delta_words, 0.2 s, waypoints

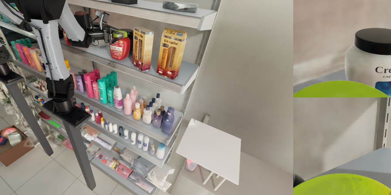R -126 202 821, 93 -5 36, 36 -1 -93, 85. L -470 211 1022, 87 -3 49, 49 -2 -87, 84. Camera 600, 5 60 80, 100 -8 0

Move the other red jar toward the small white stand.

R up 1 tipaway 1 close 17 L left 1 up 11 tipaway 2 tipright 1 close 15
